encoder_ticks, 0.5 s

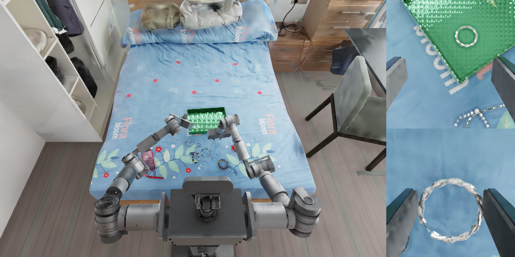R joints 153 -101 -106 -53 7 101 14, 603 -114 82, 25 3 -97, 12 -99 0, 40. L joints -138 -90 147 -78 -24 74 -28, 693 98 156, 50 -29 -81, -50 -86 0, 54. Camera -186 30 1382, 56 2 -83, -1 -100 -2
3786,901,836,1445,2131,3198,2204,40,474,1022,3718,1162,1778,2887,1727,54

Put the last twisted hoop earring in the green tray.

3837,890,866,1555,2101,3012,2173,29,474,1019,3720,1164,1781,2887,1725,54
